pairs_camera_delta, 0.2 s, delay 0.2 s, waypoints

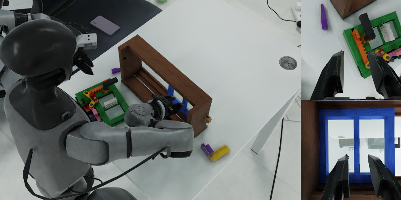R 79 8 1114, 66 -21 72, -66 -62 42, 27. L -192 -102 1207, 55 54 64, 11 70 -70, 35. Camera 1054, 0 -55 -84

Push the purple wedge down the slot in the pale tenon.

R: position x=+0 y=+0 z=+0 rotation rx=+0.0 ry=-0.3 rz=+0.2 grip=+1 | L: position x=+27 y=-17 z=+44 rotation rx=+8.8 ry=-6.5 rz=-3.1 grip=+1
